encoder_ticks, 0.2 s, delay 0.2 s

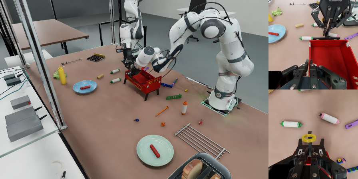R joints 23 -7 25 -151 19 154 125, 301 -175 143, 2 20 -98, -100 5 -1, 10. L joints -21 28 -35 -119 -44 167 85, 380 -50 137, -3 -60 -80, -100 5 0, 5. Camera 1126 908 806, -53 -65 -55, -78 63 0
2313,1971,2331,327,2262,3796,3473,10,1814,2367,1645,698,1549,3947,3012,5

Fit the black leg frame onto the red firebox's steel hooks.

2312,1974,2335,331,2258,3796,3478,0,1814,2368,1645,699,1549,3947,3012,0
